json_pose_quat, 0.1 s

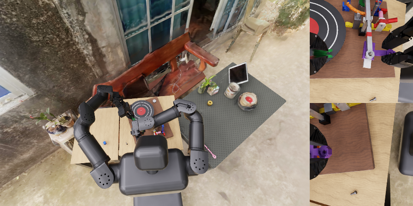R 290 89 145, 17 1 -99, -10 100 0, 22. L 430 139 162, -25 -35 -90, -26 92 -28, 8. Camera -93 -20 1300, 49 -3 -87, -9 -100 -2
{"right": {"position": [0.290, 0.089, 0.145], "rotation": [0.087, -0.050, 0.995, 0.003], "gripper": 0.022}, "left": {"position": [0.430, 0.139, 0.162], "rotation": [0.146, 0.110, -0.970, 0.163], "gripper": 0.008}}

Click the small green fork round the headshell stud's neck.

{"right": {"position": [0.290, 0.090, 0.145], "rotation": [0.087, -0.049, 0.995, 0.004], "gripper": 0.011}, "left": {"position": [0.417, 0.136, 0.160], "rotation": [0.201, 0.161, -0.956, 0.141], "gripper": 0.000}}
